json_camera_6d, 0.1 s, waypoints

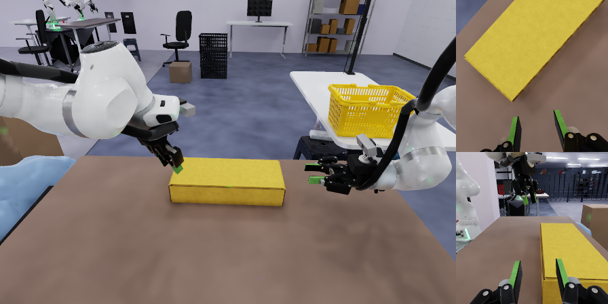R 240 63 744, -100 -3 2, 3 -60 80, 50. L -154 36 701, 21 66 72, 76 36 -55, 50. Camera 595, 1 -84 -54
{"right": {"position": [0.240, 0.063, 0.744], "rotation": [0.009, -0.803, -0.596, 0.032, -0.595, 0.803], "gripper": 0.050}, "left": {"position": [-0.154, 0.036, 0.701], "rotation": [0.620, -0.663, 0.420, 0.755, 0.360, -0.548], "gripper": 0.050}}

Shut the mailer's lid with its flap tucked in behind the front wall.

{"done": true}
